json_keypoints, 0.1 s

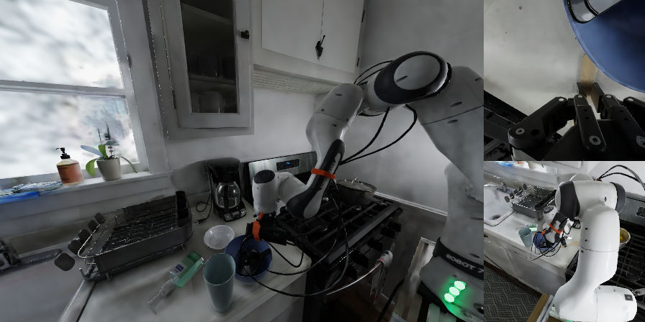R 445 336 14, 19 -18 -97, 72 70 0, 16. Camera 48 671 495, 85 -48 -22, -50 -87 -3
{"arm": {"points": [423.3, 357.7, 130.1, 432.6, 323.1, 14.2, 458.3, 348.0, 14.3]}}

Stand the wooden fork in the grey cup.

{"arm": {"points": [419.7, 346.9, 150.1, 434.1, 318.5, 34.0, 448.5, 332.4, 34.1]}}
